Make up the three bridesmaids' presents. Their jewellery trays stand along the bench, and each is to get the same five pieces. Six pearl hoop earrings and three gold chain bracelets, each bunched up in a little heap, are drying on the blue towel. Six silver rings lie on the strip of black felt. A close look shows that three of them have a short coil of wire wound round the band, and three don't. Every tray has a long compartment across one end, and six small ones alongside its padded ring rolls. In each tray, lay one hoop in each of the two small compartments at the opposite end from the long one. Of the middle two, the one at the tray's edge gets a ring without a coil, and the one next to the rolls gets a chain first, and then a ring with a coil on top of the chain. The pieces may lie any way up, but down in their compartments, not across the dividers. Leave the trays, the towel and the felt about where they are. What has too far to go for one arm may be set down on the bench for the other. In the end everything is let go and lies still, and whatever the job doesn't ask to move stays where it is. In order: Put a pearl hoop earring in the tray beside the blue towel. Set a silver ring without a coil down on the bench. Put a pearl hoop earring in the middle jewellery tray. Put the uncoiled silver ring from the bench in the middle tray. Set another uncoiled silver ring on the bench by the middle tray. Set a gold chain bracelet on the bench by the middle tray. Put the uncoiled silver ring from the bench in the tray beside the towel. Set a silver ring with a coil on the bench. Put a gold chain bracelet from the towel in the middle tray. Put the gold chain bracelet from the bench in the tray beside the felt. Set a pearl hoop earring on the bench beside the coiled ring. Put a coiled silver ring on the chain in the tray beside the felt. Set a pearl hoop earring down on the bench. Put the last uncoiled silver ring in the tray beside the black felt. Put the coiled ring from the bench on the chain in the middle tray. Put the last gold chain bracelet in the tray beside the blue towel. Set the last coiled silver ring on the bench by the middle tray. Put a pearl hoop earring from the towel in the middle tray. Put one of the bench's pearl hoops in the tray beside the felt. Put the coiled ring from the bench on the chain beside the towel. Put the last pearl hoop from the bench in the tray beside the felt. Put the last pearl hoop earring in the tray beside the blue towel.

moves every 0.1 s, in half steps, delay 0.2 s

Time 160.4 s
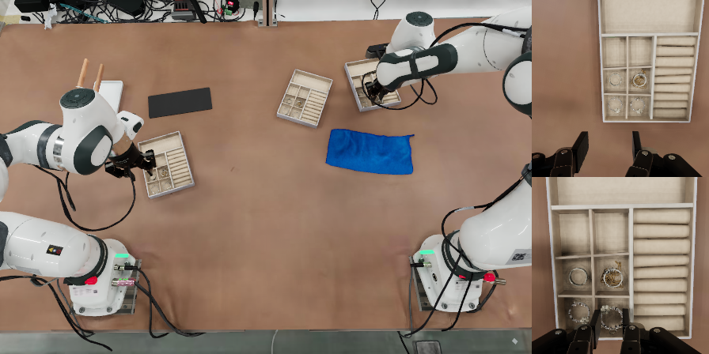C569 R599752424500600500598500519026e627610336 L402729337503599490595501532050e369591254

R502492492
R502494492
R502494492
R502494492
R502496490
R502498490
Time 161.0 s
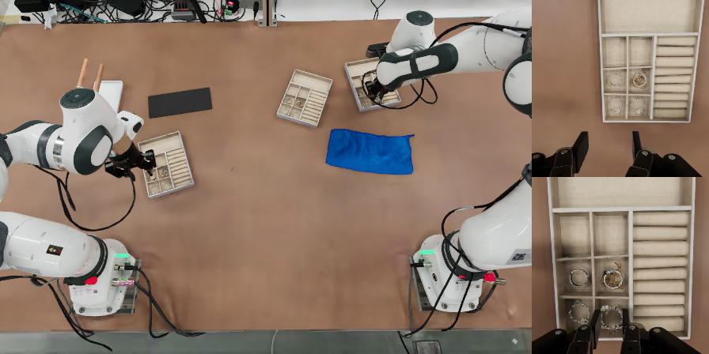C569 R599751425500600500598500519026e627610336 L402729337503599490595501532050e369591254

R502500492
R500500496
hold
hold
